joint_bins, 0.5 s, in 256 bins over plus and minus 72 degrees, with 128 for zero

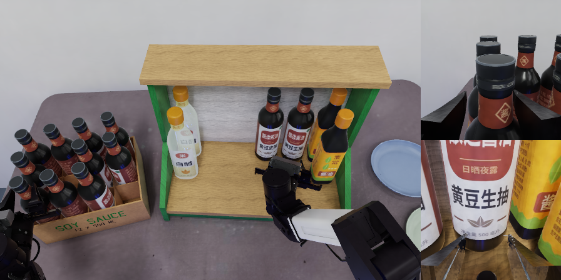R joints 28 117 57 40 47 15, 489 -175 91, 91 -33 -26, -34 -94 1, 40. L joints 38 72 22 50 24 -1, 334 475 213, 97 25 -1, 25 -97 0, 46. Camera -21 3 871, 60 5 -80, 2 -100 -5

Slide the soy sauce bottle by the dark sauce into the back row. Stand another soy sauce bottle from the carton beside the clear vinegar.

152 98 88 125 150 145 117 150 152 146 136 193 126 135
